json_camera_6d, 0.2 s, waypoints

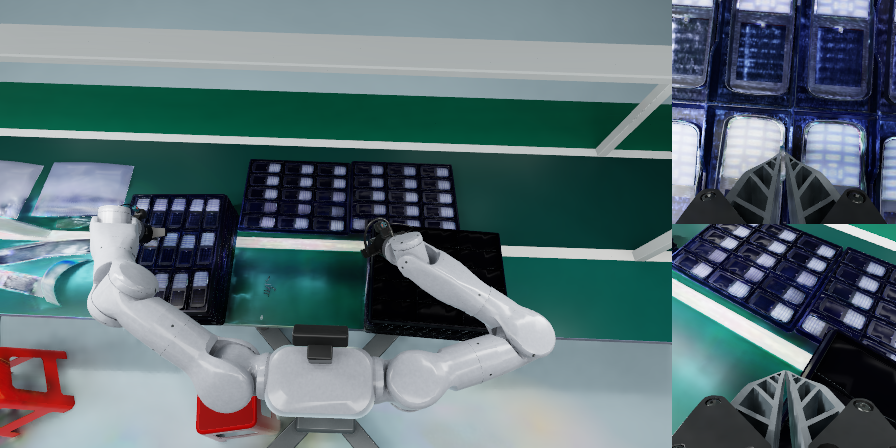R 114 49 1169, -28 -11 95, 89 -40 21, 0. L -607 52 1271, -3 18 98, 100 -6 5, 3. Camera 1338, 1 -46 -89
{"right": {"position": [0.114, 0.049, 1.169], "rotation": [-0.354, -0.911, -0.209, 0.893, -0.396, 0.214], "gripper": 0.000}, "left": {"position": [-0.607, 0.052, 1.271], "rotation": [-0.070, -0.981, 0.178, 0.997, -0.063, 0.045], "gripper": 0.003}}

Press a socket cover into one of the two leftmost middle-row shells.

{"right": {"position": [0.114, 0.049, 1.169], "rotation": [-0.355, -0.911, -0.209, 0.893, -0.397, 0.213], "gripper": 0.000}, "left": {"position": [-0.607, 0.054, 1.275], "rotation": [-0.072, -0.982, 0.177, 0.997, -0.065, 0.047], "gripper": 0.000}}
